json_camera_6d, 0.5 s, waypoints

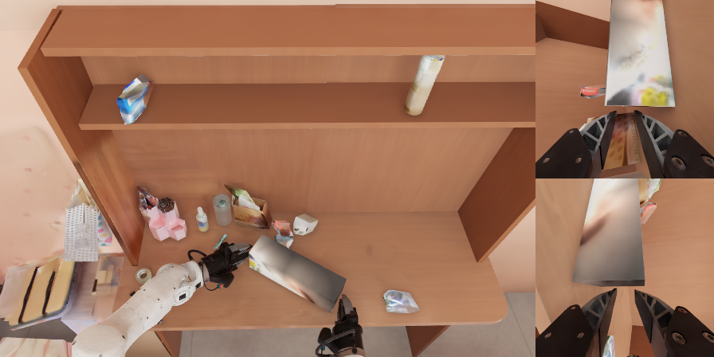R 222 354 1140, 2 -63 78, 12 -77 -62, 26. L -64 224 1244, 80 -26 54, -15 79 59, 27. Camera 1178, 1 -63 -78
{"right": {"position": [0.222, 0.354, 1.140], "rotation": [-0.992, -0.106, -0.063, 0.122, -0.773, -0.622], "gripper": 0.026}, "left": {"position": [-0.064, 0.224, 1.244], "rotation": [0.584, 0.555, -0.593, -0.148, 0.790, 0.594], "gripper": 0.027}}

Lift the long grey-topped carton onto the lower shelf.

{"right": {"position": [0.204, 0.340, 1.150], "rotation": [-0.992, -0.111, -0.063, 0.126, -0.769, -0.627], "gripper": 0.026}, "left": {"position": [-0.044, 0.230, 1.239], "rotation": [0.585, 0.551, -0.595, -0.143, 0.792, 0.594], "gripper": 0.026}}
